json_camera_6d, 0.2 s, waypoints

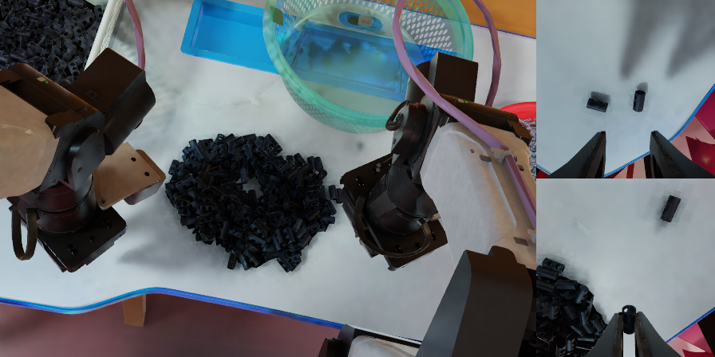R 105 60 768, -17 37 91, 45 85 -26, 7. L -196 62 729, -16 42 90, 68 70 -21, 29. Camera 759, 15 -41 -90
{"right": {"position": [0.105, 0.060, 0.768], "rotation": [0.875, -0.369, 0.315, 0.453, 0.853, -0.259], "gripper": 0.007}, "left": {"position": [-0.196, 0.062, 0.729], "rotation": [0.714, -0.578, 0.394, 0.682, 0.701, -0.209], "gripper": 0.029}}

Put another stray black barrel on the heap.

{"right": {"position": [0.076, 0.034, 0.763], "rotation": [0.929, -0.241, 0.283, 0.314, 0.915, -0.252], "gripper": 0.003}, "left": {"position": [-0.196, 0.062, 0.729], "rotation": [0.715, -0.578, 0.393, 0.682, 0.701, -0.208], "gripper": 0.028}}
